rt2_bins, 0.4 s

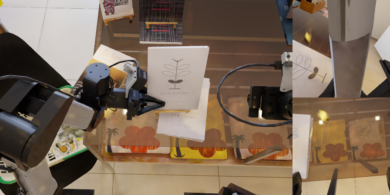R 243 -305 217, 47 -2 -88, -1 -100 2, 97. L 270 -49 110, 0 -99 -13, -90 -5 44, 12. Camera 6 -12 792, 37 0 -93, 3 -100 1

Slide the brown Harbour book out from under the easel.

0 128 128 128 128 128 128 0 125 108 97 127 128 108 241
